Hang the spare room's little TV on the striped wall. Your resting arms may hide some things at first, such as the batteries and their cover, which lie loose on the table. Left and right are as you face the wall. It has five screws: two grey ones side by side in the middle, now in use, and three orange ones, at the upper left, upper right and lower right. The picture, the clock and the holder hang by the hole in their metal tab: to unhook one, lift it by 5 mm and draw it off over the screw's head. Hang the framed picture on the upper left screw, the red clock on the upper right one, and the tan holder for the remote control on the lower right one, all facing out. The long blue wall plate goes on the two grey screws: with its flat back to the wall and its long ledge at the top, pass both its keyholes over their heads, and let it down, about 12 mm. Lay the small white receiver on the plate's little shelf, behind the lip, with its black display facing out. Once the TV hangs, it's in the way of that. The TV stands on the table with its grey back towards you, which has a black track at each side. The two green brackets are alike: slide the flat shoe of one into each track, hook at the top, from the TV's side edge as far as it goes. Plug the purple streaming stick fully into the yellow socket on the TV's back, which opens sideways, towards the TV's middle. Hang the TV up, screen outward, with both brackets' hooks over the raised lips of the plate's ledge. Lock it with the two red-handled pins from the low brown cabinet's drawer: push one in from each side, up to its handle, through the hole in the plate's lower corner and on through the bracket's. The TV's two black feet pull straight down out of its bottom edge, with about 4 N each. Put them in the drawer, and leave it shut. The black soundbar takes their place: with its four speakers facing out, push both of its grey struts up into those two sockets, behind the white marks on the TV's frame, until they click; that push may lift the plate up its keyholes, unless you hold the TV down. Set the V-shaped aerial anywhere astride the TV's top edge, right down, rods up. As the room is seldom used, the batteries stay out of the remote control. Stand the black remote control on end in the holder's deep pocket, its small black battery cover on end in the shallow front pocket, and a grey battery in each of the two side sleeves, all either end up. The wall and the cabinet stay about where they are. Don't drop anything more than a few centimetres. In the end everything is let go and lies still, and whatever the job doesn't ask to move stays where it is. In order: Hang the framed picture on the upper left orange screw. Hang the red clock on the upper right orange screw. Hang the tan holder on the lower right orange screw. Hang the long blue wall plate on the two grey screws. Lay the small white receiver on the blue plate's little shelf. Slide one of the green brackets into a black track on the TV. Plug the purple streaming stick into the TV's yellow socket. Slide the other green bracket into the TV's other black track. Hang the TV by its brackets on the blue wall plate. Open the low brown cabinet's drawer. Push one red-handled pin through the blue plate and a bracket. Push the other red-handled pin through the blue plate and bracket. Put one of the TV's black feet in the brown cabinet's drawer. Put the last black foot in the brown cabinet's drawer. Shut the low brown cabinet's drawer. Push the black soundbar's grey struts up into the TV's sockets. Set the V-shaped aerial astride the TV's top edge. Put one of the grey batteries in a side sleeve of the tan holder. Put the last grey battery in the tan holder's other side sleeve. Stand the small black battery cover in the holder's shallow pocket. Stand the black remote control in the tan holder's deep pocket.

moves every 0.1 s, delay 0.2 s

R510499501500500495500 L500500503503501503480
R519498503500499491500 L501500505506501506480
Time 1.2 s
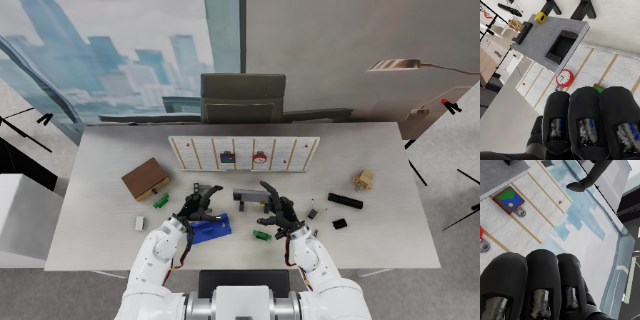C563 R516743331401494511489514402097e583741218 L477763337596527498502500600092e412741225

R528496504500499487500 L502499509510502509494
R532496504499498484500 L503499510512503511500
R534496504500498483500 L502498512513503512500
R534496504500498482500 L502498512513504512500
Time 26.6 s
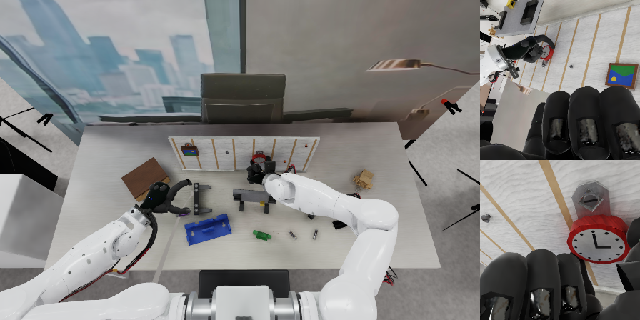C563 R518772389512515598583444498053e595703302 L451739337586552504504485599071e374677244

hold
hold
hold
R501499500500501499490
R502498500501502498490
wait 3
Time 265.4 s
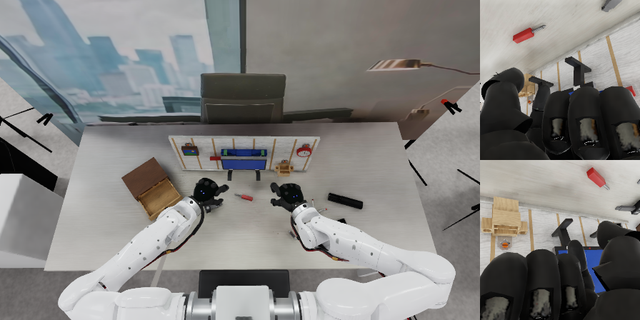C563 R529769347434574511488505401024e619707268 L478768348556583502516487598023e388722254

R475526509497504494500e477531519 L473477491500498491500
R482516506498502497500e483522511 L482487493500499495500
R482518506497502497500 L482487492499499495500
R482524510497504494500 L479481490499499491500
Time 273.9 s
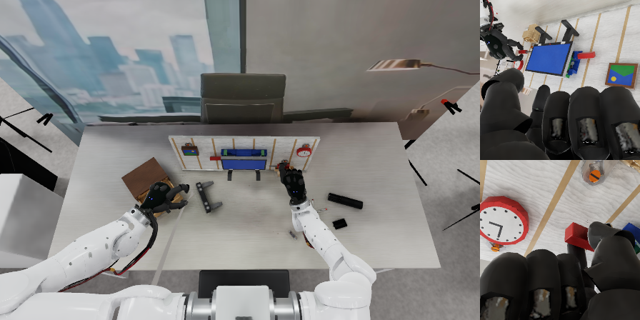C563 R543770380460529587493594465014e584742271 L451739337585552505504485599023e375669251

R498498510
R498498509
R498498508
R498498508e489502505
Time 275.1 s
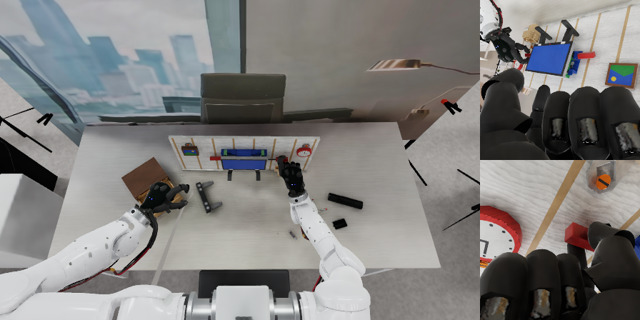C563 R543769387459529587494594466013e578743277 L451739337585552505504485599023e375669251

R500498500501501501490
R499497501502501502490
R498499501
R498500501
R496499500
R494499500
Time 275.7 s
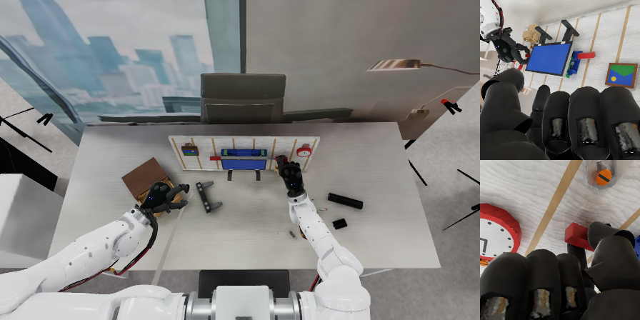C563 R542769387459527587492594467013e576743277 L451739337585552505504485599023e375669251

R494500500
R493500500
R492500500
R493500500
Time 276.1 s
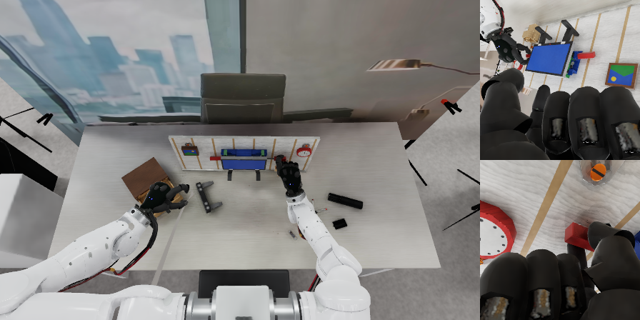C563 R540769387459526588492594468013e576743277 L451739337585552505504485599023e375669251

R492499500
R492499500
R493499500
R493499500
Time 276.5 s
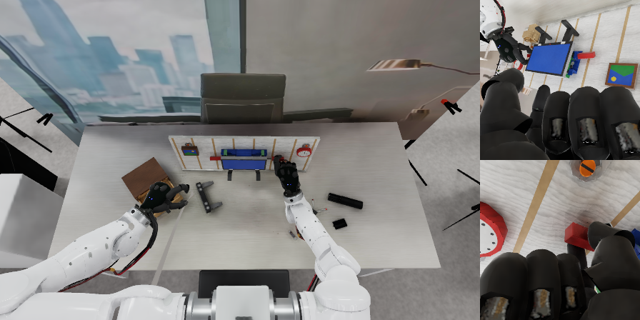C563 R538769387460527588492594467013e575743277 L451739337585552505504485599023e375669251

R492499500e493503497
R493499500e493503497
R495500500
R493500500
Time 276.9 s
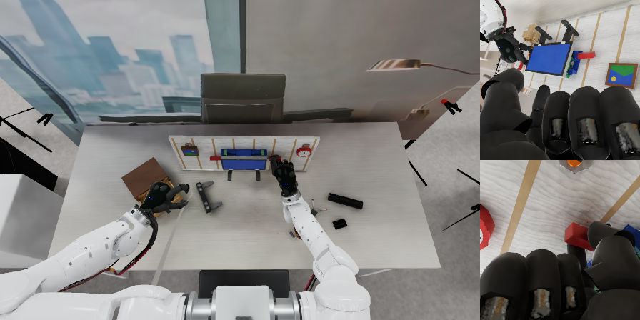C563 R535769388460527587492594468013e573744277 L451739337585552505504485599023e375669251

R494500500
R494500500
R493499500
R493499500
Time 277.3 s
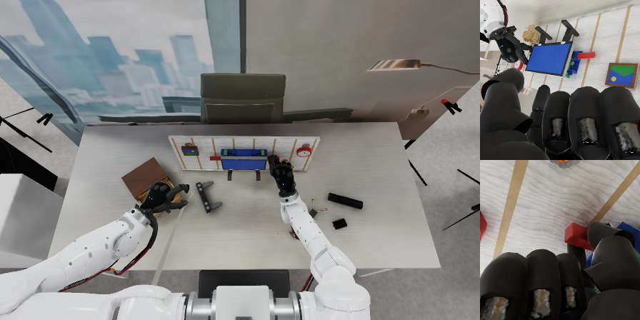C563 R533769388459527588492594468013e571744277 L451739337585552505504485599023e375669251

R496499500
R497499500
R497500500
R497500500
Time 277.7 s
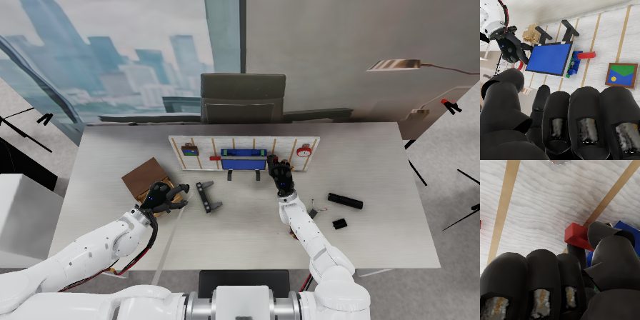C563 R532769388460527588492594467013e571745277 L451739337585552505504485599023e375669251

R497499500
R500500500
hold
hold
hold
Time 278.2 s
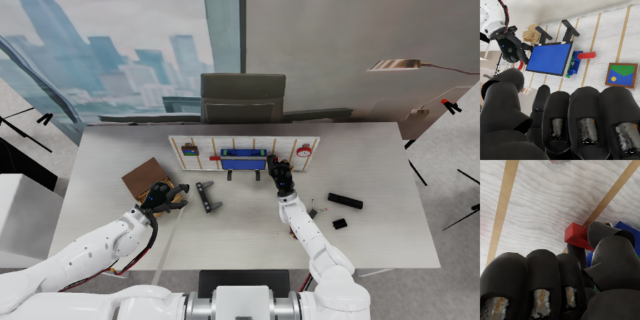C563 R532769388460527588492594468013e571745277 L451739337585552505504485599023e375669251

hold
R499500500500500500515
R498500500500500500515
R498500500500500500510
hold
R504499494
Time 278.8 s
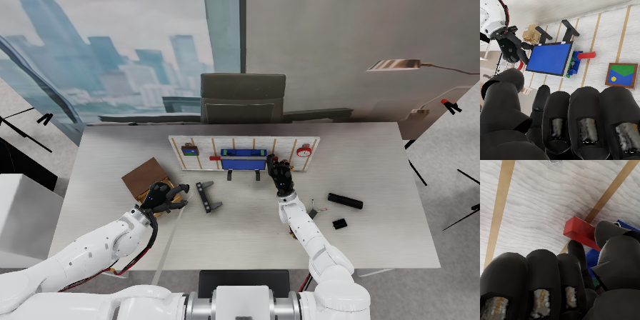C563 R531769388459526587492594468022e571745277 L451739337585552505504485599023e375669251

R507497489
R507500490
R506501491
R505499492
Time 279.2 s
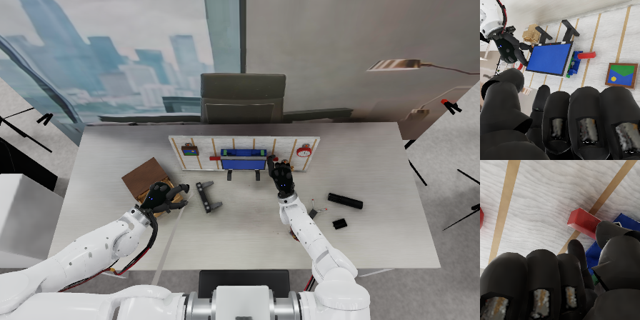C563 R533768386459526588491594468022e573745275 L451739337585552505504485599023e375669251

R505500492
R505500492
R505500493
R505500493
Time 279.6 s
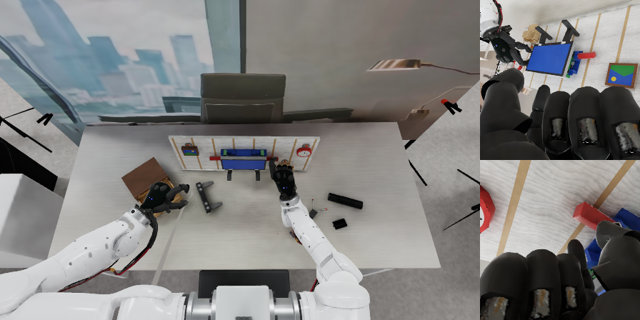C563 R534767382459526587492594468023e577745271 L451739337585552505504485599023e375669251

R505500494
R504500496
R503501499
R502501500
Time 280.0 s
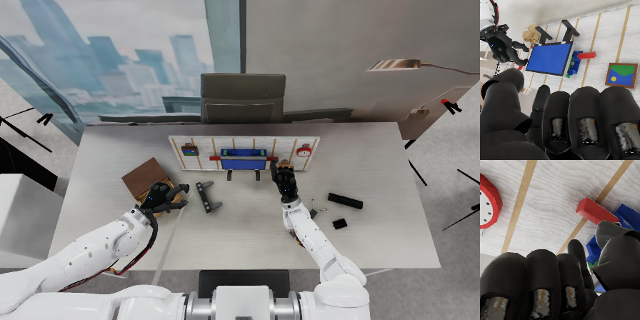C563 R535766380459526587492594468023e579745269 L451739337585552505504485599023e375669251

R502501500
R502501500
R502501500
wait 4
R507500495500501495500
R513500490500501491500
R518500484501499487500
R520501481501499483500
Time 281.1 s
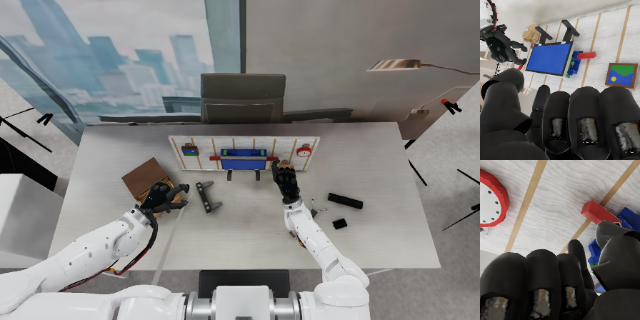C563 R537766379462528588496595468023e582745268 L451739337585552505504485599024e375669251

R518501480501499481500
R513500479502498481500
R506500480502498481500
R501500482501498481500
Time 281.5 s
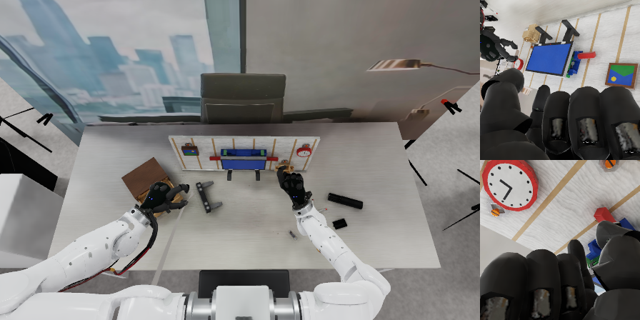C563 R545767371470535589522593470023e596738262 L451739337585552505504485599024e375669251

R492500484501497481500
R486499485502496481500e515488493
R477497488502495482500e509492495
R472498490502496483500
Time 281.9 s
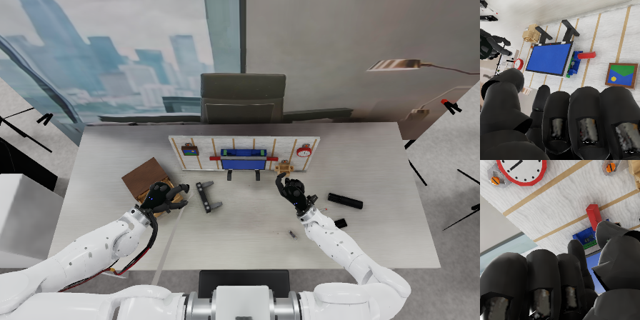C563 R542767365478541589550583474023e604732259 L451739337585552505504485599024e375669251

R466498491502496485500
R463497494501496487500
R466496496501496489500
R465497497502496490500
